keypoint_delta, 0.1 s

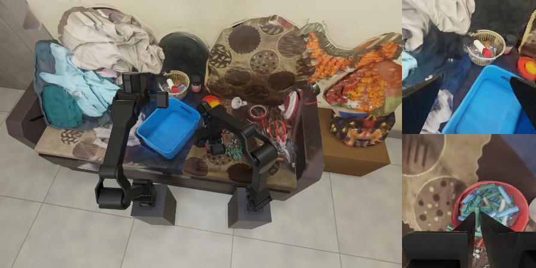R 53 913 441, 0 100 1, -19 -1 98, 4. L -217 685 538, 4 66 75, 100 2 -7, 86. Camera 966, -1 88 47, 100 1 0

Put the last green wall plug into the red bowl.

R500500500498500504500500495 L500500500
